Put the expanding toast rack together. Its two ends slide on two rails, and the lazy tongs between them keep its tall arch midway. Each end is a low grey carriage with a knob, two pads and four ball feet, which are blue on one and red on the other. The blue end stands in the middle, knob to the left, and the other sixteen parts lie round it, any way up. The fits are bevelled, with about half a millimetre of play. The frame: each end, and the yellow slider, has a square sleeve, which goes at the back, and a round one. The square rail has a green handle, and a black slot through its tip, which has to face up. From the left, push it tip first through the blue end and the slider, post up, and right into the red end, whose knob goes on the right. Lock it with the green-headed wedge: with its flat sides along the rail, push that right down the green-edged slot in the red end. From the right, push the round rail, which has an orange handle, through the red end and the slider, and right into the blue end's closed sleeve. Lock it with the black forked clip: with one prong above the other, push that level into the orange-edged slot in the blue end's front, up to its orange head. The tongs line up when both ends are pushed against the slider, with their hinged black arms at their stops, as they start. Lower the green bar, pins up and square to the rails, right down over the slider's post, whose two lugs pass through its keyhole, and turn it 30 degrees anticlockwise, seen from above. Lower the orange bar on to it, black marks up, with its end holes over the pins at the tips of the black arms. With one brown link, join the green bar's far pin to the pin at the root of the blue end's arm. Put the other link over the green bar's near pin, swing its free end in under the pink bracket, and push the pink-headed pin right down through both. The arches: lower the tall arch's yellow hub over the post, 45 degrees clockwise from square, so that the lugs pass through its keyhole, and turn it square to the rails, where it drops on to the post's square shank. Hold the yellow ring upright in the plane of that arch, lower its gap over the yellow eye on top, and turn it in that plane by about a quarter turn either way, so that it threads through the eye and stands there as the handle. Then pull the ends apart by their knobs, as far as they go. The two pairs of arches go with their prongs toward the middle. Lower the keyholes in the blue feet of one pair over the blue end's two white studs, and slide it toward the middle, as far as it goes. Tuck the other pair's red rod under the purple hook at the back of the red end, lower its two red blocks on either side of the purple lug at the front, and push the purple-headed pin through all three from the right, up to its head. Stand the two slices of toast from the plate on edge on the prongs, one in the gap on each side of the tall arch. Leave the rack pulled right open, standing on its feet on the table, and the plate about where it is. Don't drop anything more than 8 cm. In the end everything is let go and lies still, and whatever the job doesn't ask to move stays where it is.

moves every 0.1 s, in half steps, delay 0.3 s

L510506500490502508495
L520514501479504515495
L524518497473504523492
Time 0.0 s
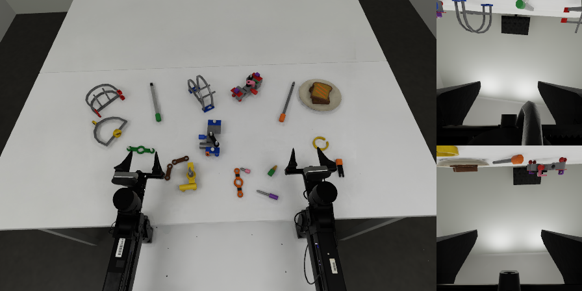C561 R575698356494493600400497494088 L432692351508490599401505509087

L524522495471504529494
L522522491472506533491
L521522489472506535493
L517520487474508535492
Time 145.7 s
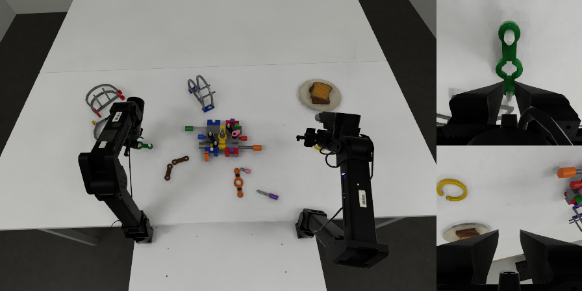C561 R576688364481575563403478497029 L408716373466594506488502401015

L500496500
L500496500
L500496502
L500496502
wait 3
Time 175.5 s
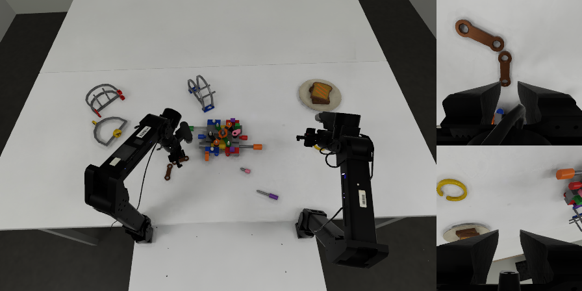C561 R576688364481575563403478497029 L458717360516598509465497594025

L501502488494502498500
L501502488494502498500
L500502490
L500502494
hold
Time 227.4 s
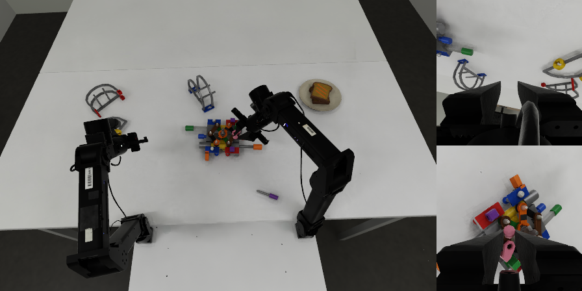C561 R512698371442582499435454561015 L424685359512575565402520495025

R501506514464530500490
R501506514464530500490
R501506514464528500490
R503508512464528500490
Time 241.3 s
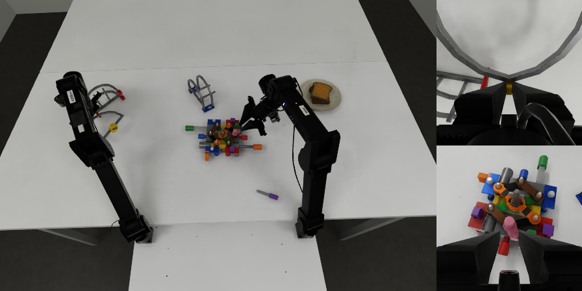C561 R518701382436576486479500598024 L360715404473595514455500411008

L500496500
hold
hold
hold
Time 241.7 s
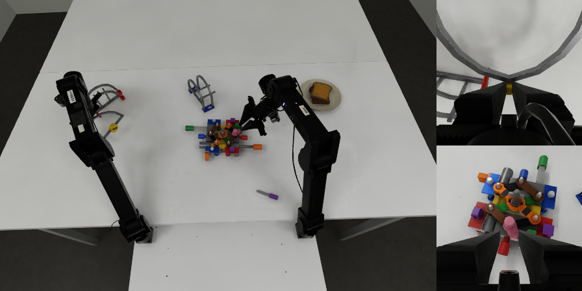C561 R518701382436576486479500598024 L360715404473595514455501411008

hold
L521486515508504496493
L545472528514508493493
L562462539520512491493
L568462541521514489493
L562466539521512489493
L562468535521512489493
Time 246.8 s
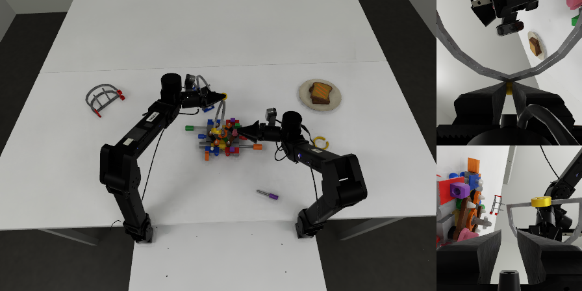C561 R515694371401503514493404471021 L504670391598512518481588543008

R491492474528496503500 L516488455508518492493
R491494474528496503500 L518488449510520492493
R495492486522498503500 L512490465508516494493
R488492495514500503500 L507490472506512496493
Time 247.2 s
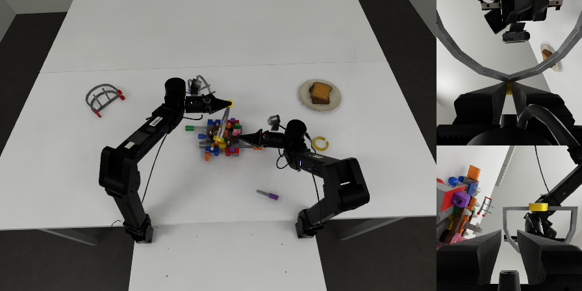C561 R516693364401499510497411455021 L508669383599507507490587549008

R480492499510502502500 L505492472506512496493
R478494501508502500500 L507494470506512496493
R482494503508502500500 L505494472506512496493
R486496505506502500500 L505492476506510496493
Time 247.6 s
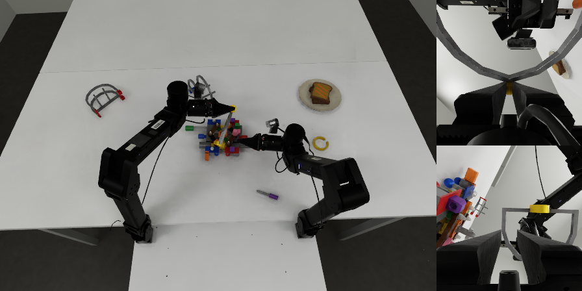C561 R513693362400497508498414449021 L510668377600505500495586551008

R486496505 L505492476506510496493
R486494503 L505494476504510496493
R486494503 L503494478504510496493
R492496504 L503494484504508496493
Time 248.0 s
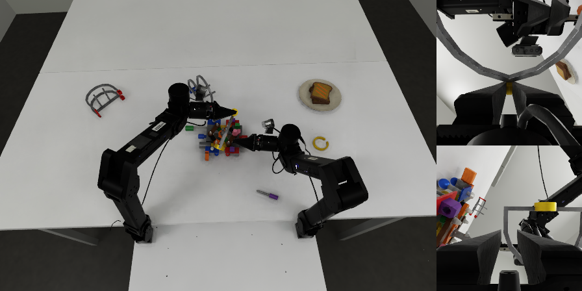C561 R510693362400497509498415448021 L512667374600504495499585553008

R498496504 L500494490504506498493
R500496504 L500494492
R500496502 L500496492
R500496502 L500494494
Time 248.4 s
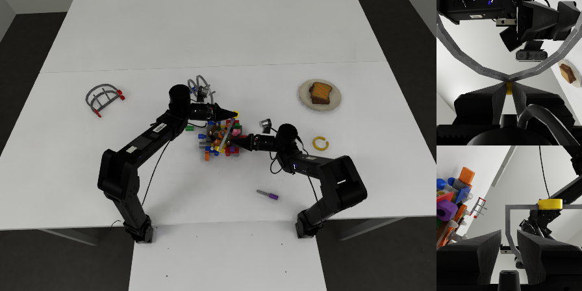C561 R508693362400497509498415448021 L512667372600503493501585553008

R500496502 L500494494
R500496502 L500494494
R500496502 L500496496
hold
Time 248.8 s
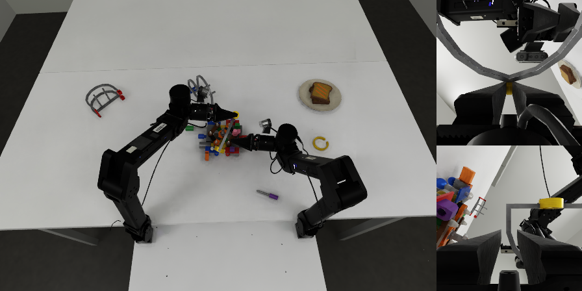C561 R508693362400497509498415447021 L512667372600503492502584554008

hold
hold
hold
R490498502
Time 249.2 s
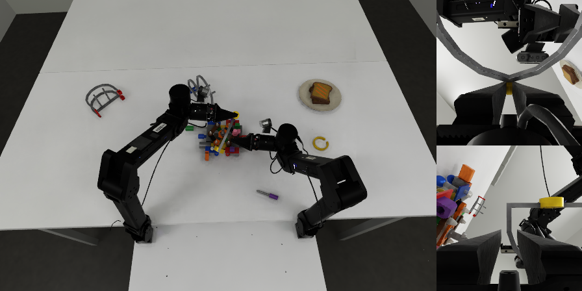C561 R508692362400497509498416446021 L512667371600503491502584554008

R482496503
R480498501
R484500501
R486502503
R488502503
R488502501
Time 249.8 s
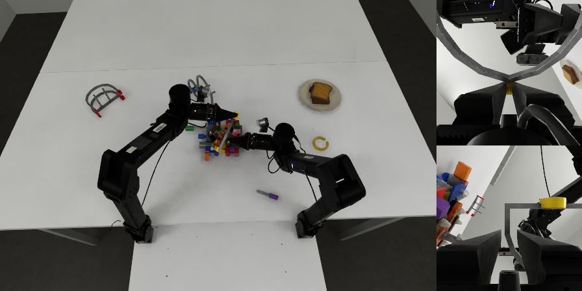C561 R505692363400496509498416445021 L512667371600503491502584555008

R486502499
R488502499
R494502502
hold
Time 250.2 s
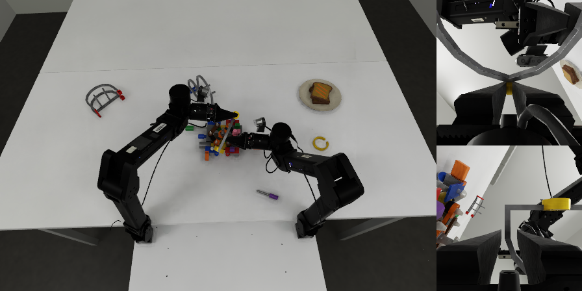C561 R502691363400496509498416445021 L512667371600503491502584555008

R500502500498500500479
R500504500498500500479
R500500498500500502493
R500500498500498502492
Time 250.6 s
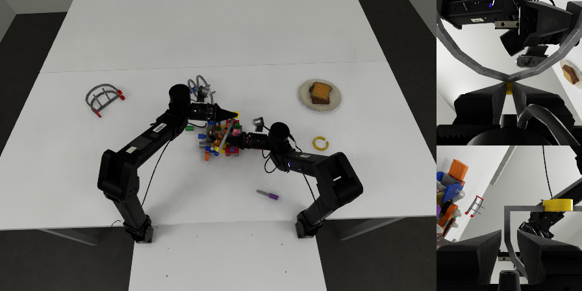C561 R502692363401497509498416446008 L512666371600503491503584555008

R500500498498498500492
hold
hold
hold
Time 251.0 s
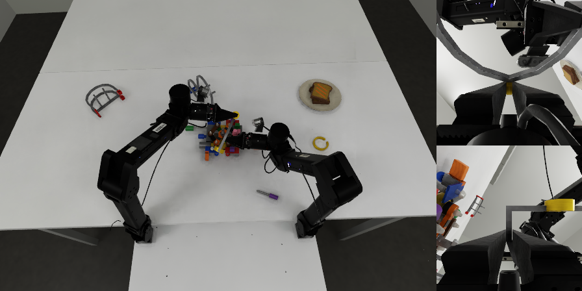C561 R502692363401496509498416445008 L512667371600503491502584554008

hold
L500502502500498500514
L500502502500498500513
L500502500500500500510
hold
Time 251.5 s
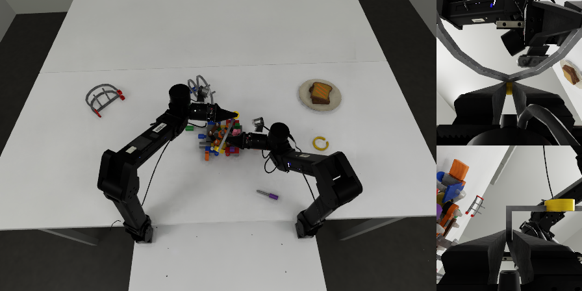C561 R502692363400496509498416446008 L512666371600503491503584555010

hold
hold
hold
L482502501
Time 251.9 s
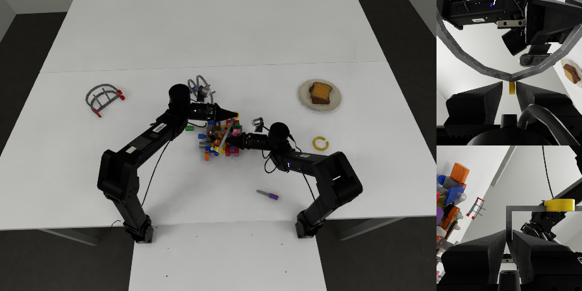C561 R502692363400497509498415447008 L512666371600502491503583555020

L464500502
L454498504
L454496502
R499498518510510496492 L457496514502488502500
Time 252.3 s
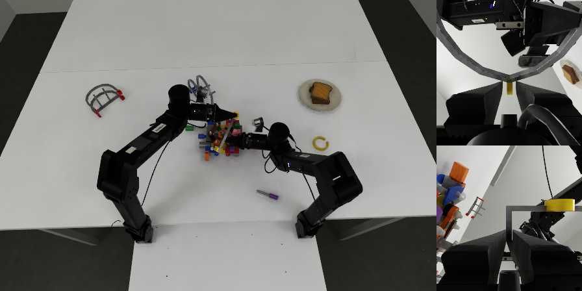C561 R502692363400497509498416446008 L508667372600503492502584554020

R498494536518520493492 L459494526504476506500
R497496552525528489492 L452494538506466510500
R497498554525530485492 L444498541505460512500
R501500554525530479492 L436502539505460514500
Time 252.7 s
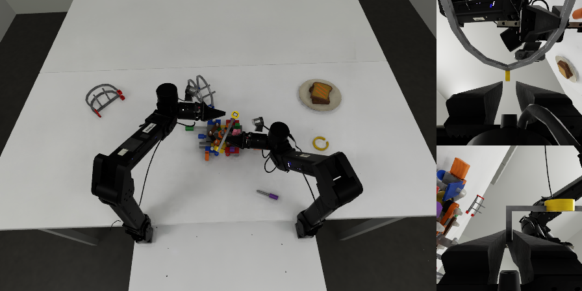C561 R501691367401498516492420440008 L499665375600505502495583555020

R506502550527528477492 L434506535503460516500
R508506548527526475492 L431512529503462518500
R510506545525526473492 L427514524503462520500
R512504541523524471492 L425516516503464524500
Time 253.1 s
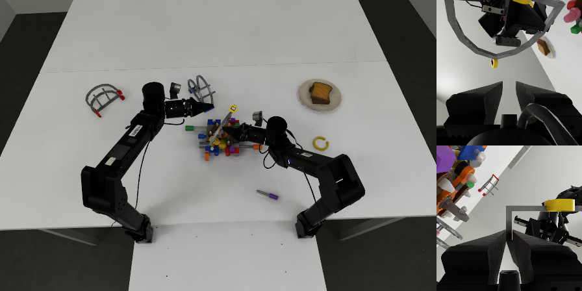C561 R502689376405504532475432432008 L489665381596512525475580554020

R514504539524522469492 L425518512501464524500
R516506535524522467492 L424522504501468526500
R518506533522520465492 L424522500499468526500
R521504529522518465492 L426524492497472528500
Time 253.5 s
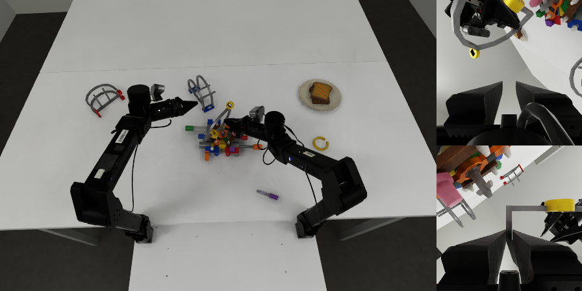C561 R504690385414514549451452427008 L473668385583526550449574545020

R525504527520518465492 L426524488497472528500
R525506523518516463492 L427526482497474528500
R527504521518514461492 L427524478497476528500
R527504515516512463492 L429524473493478528500
